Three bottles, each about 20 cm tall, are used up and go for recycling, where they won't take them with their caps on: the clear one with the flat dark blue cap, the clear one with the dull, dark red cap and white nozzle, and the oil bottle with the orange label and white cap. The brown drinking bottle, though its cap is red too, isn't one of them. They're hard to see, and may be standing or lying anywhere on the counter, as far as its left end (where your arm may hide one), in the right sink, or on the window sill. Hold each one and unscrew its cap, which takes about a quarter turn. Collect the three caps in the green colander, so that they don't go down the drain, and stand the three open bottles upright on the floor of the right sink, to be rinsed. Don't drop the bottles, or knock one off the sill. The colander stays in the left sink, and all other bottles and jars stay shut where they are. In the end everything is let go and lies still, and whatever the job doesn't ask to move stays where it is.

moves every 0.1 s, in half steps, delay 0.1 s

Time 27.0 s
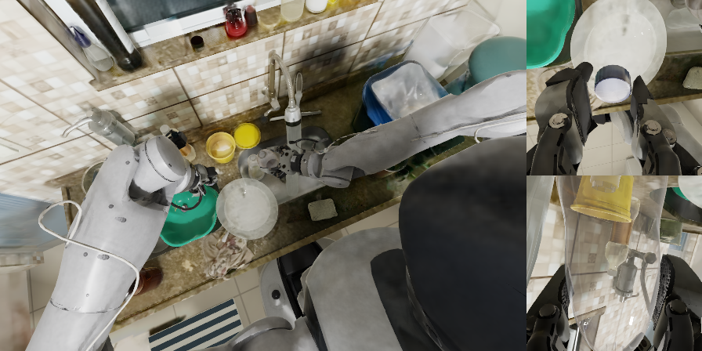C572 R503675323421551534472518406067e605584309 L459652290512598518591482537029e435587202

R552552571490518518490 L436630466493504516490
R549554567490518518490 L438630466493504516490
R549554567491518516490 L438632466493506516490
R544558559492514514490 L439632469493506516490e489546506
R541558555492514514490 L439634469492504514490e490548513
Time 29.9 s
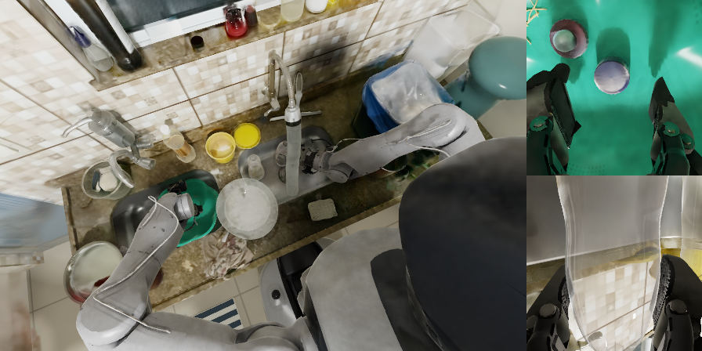C572 R518710345418536545452501412066e610620318 L426730282490599509596507528060e432614218

hold
hold
R502502501500500500525
R502502501500500500525
R502502501500500500521
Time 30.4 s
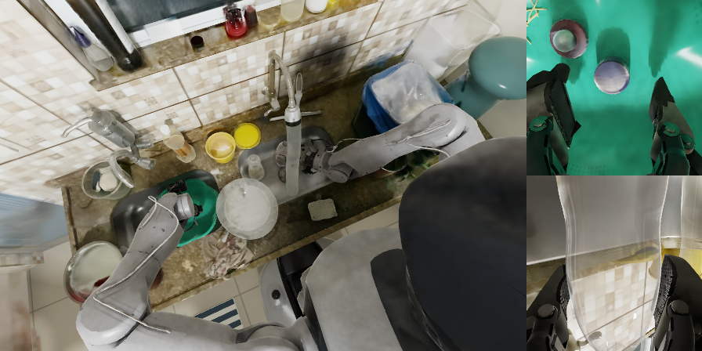C572 R518711345418536545452501412086e610620318 L426730282490599509596507528060e432614218

R500500500500500500505
hold
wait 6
R502488501 L500486500
R504476500 L501472498
R509452500 L499438497
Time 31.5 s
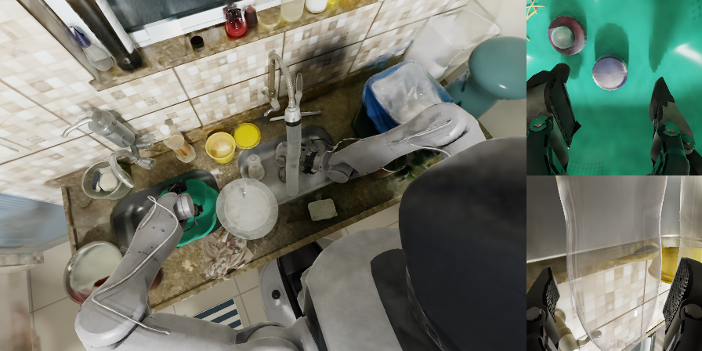C572 R518708345418536545452500412090e612616318 L426728282490599509596507528060e432612215

R512434497 L502412496
R514404493 L508386508510496507500
R516384488 L515374515519494512500
R494380463497494501508 L518376545525490513500e496488444
R476388439494488499508 L514382574531486514500e499498473
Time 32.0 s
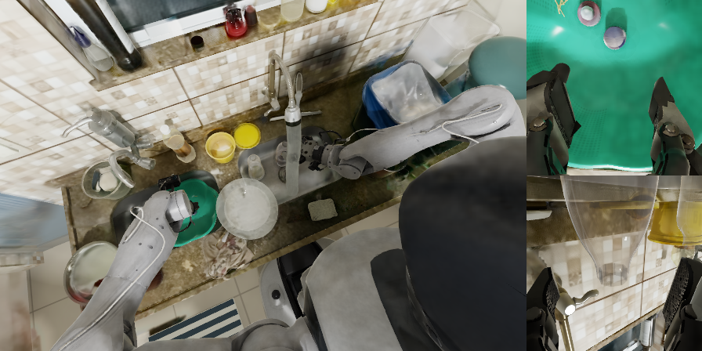C572 R521686340418538543453500412093e619600316 L428701284482597517593511534060e431604205

R456400420491482500505 L509390589534484513500
R446408413493480501500 L504396591532482512500
R443416412491478500500 L501396597532484512500
R440418408491478500500 L501396597532484512500
R443412421494478499500 L496396594532482512500
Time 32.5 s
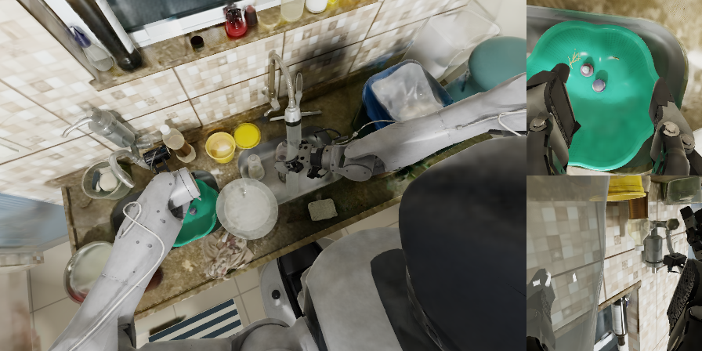C572 R509665319413542526468492406097e621584310 L429675308467586539585509553060e432601208

R444408428492476499500 L493396595532484512500
R451404457494476499500 L495402587527486512500
R458402477496478500500 L494410578526486511500
R469416497498484499500 L496428564520488509500e533420545
R476428500498486499500 L486434546515490511500
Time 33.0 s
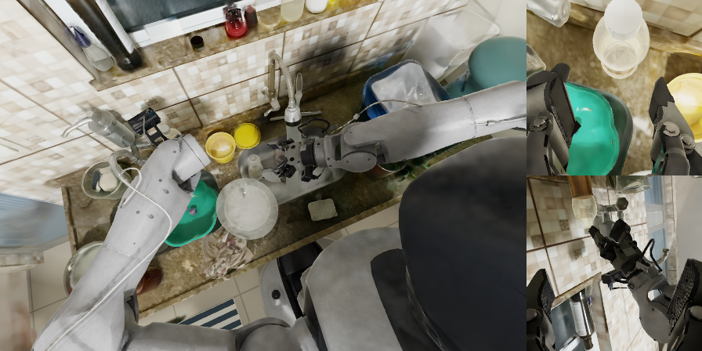C572 R498643308411545504488485402097e621575305 L428652329454571553577501564060e435594219

R486460503500494500500 L490464524508494506500
R492484503 L493488506
L495500498
L496498500
L496498500
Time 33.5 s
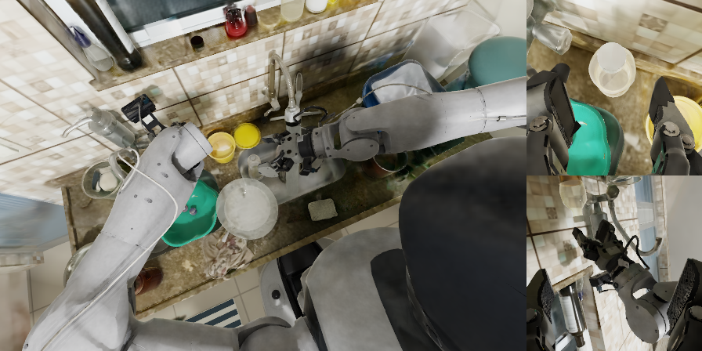C572 R496638309411545502490485402097e621573303 L427648332451568555575500566060e438588223

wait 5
L488514512
L477528523
L475536522
L479532519
L487522514498500499485e510494517
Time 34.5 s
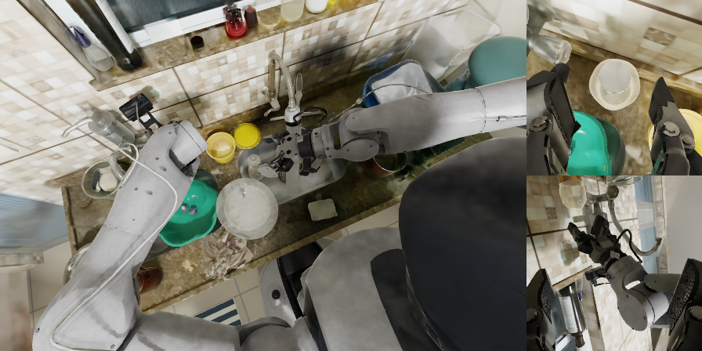C572 R496638308411545502491485402097e621573303 L422652337451568555575500567060e439589226

L492516509498500499485e511488514
L493504506499500502460
L497502503499500502460
L502502501500502500467
L500500500500502500473
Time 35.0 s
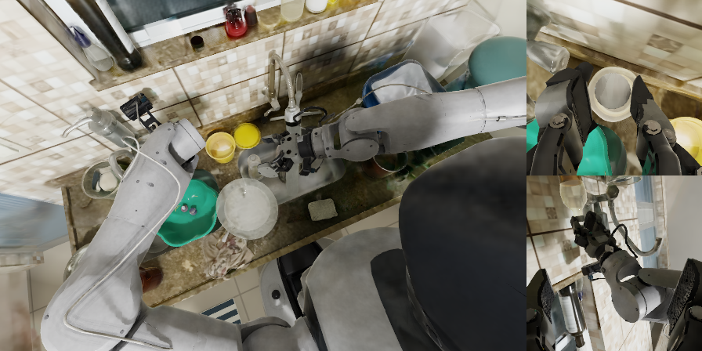C572 R496638309411545502490485402097e621573303 L421654338451568554575501567028e440588228

L500500500500500500473
L500500500500500500473
hold
L502486501
L502472501
L507436499500506500490
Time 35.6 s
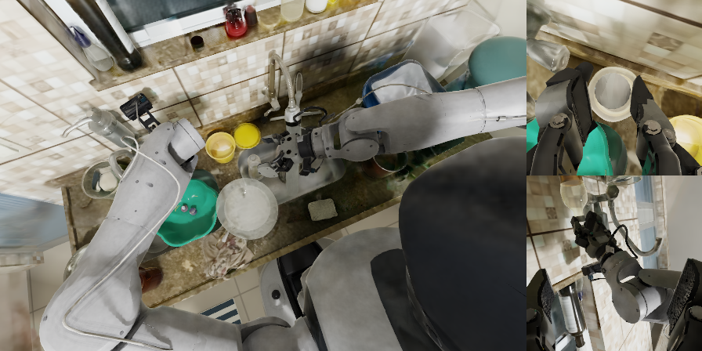C572 R496638309411545502490485402097e621573303 L421653338451569554575501566028e440586226

L513408495500510500490
L544400480499532497490
L573412462496552494490
L587436451496558494490
L593452453499558493490
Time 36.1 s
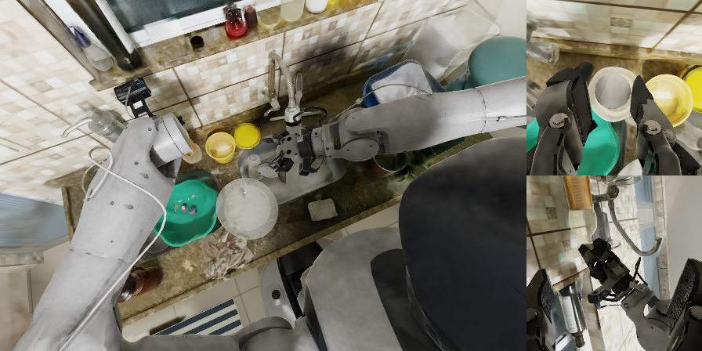C572 R496638309411545502490485402097e621573303 L436634331475573563593500536028e440579214

L599474454498560490490
L602482457498560490490
L602490457500558491490
L605492459500560489490e484532476
L599496458500556489490e486532487
